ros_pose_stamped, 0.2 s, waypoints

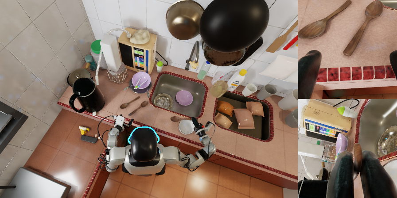R 249 -328 133, 94 31 -14, -2 -35 -94, 6. L 281 131 62, 82 -38 -43, -40 -91 3, 72. Camera -120 -9 1120, 47 -2 -88, -1 -100 2
right_pose: {position: {x: 0.2491, y: -0.3275, z: 0.1334}, orientation: {x: -0.675, y: 0.336, z: -0.468, w: 0.460}}
right_gripper: {position: 0.0055}
left_pose: {position: {x: 0.2810, y: 0.1308, z: 0.0625}, orientation: {x: 0.829, y: -0.166, z: 0.520, w: 0.124}}
left_gripper: {position: 0.0723}

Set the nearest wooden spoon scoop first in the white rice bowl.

right_pose: {position: {x: 0.2202, y: -0.3649, z: 0.1277}, orientation: {x: -0.658, y: 0.377, z: -0.483, w: 0.437}}
right_gripper: {position: 0.0000}
left_pose: {position: {x: 0.2852, y: 0.1271, z: 0.0743}, orientation: {x: 0.815, y: -0.176, z: 0.538, w: 0.124}}
left_gripper: {position: 0.0728}
